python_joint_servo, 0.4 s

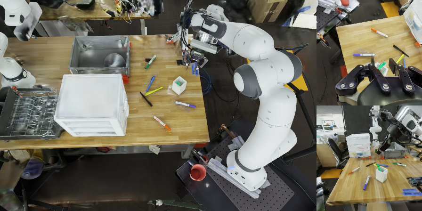R joints -11 24 -13 -97 30 92 20, 545 -96 263, -23 55 -80, 83 54 13, 42. Camera 114 499 1229, 34 -28 -90, -62 -78 1
arm.servo_j([-0.183, 0.415, -0.229, -1.692, 0.520, 1.602, 0.353])
arm.gripper.move(0.042)

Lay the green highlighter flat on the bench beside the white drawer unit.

arm.servo_j([-0.289, 0.818, -0.195, -1.386, 0.786, 1.498, 0.620])
